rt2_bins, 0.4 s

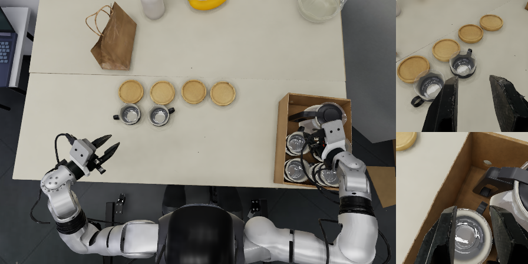R 282 -319 155, 66 25 -71, 32 -95 -3, 26. L 232 251 213, 69 -58 -43, -64 -77 1, 26. Camera 142 1 896, 18 2 -98, 3 -100 -1

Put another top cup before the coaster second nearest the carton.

0 118 85 138 127 126 107 170 128 128 128 128 128 128 172
